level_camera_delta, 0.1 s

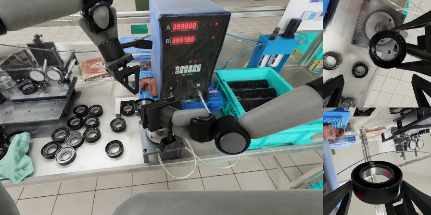R -40 344 347, -58 34 74, -81 -20 -55, 63. L -96 292 381, 31 93 -17, 49 -31 -82, 88. Base. Camera 564, 0 71 70, 100 0 0

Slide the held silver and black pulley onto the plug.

R475501493507492499490 L507505495501501499502 B500500500
